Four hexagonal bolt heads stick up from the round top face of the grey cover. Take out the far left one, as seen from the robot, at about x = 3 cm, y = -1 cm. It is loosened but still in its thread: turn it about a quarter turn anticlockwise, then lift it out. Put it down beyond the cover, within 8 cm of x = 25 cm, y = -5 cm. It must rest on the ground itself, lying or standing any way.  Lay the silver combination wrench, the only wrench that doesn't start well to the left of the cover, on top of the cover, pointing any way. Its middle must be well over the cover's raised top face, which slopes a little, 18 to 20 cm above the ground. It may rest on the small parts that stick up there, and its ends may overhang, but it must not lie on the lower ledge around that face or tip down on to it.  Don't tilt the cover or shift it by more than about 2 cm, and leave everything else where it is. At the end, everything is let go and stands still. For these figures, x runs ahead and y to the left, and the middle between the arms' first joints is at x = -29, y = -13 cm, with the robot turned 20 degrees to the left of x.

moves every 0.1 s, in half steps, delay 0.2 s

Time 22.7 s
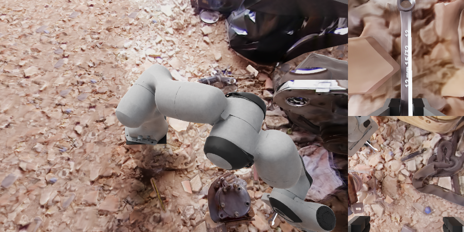C566 R563651182502600499504499400078e447566178 L618735238500600500578500437013e541614294

L493422503
L491448505
L489474505
L491494505
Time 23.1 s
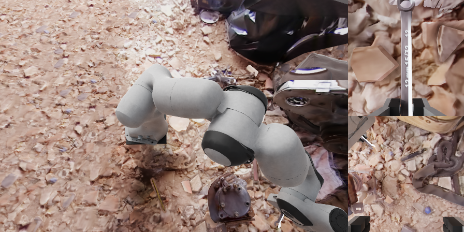C566 R563651182502600499504499400078e447566178 L619723237500600500578500437013e539608295

L492504503
L494504501
hold
hold
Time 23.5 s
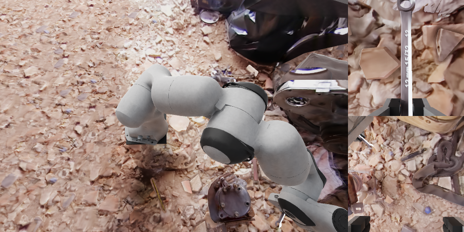C566 R563651182502600499504499400078e447566178 L618721238500600501578501437013e538605296

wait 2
L498474498
L498448498
L496412499
L490386503
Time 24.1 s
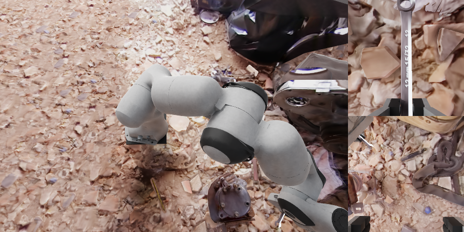C566 R563651182502600499504499400078e447566178 L618720238500600500578500437013e537604296

L481360505504518501490
L473344508506536499490
L450338513508552497490
L428340520511560495490
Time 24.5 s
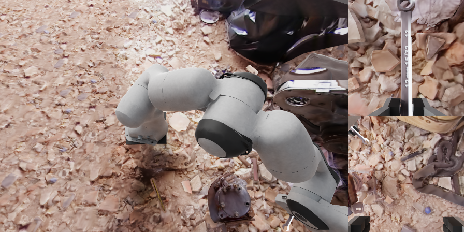C566 R563651182502600499504499400078e447566178 L618704236501600500575499434013e533596298

L394364531515566494490
L369386542517568492490
L343424550518568490490
L328452556518568490490
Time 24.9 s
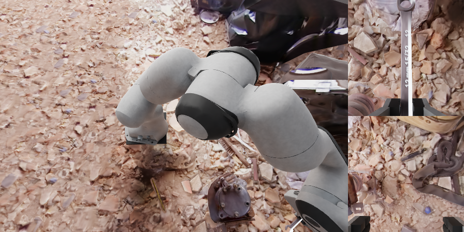C566 R563651182502600499504499400078e447566178 L608681236503600501553500415013e522581304

L322478557516570488490
L322492557514570488490
L333500553512568488490
L343502550512564488490
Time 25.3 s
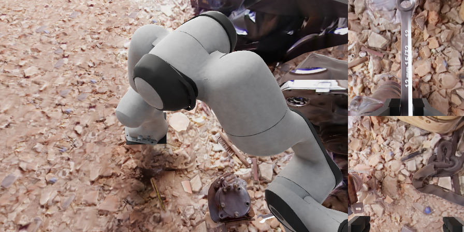C566 R563651182502600499504499400078e447566178 L583673241506600506521505402013e504568312

L376520545508544487490
L403536541506526489490
L445552530503514490490
L477562521501508492490
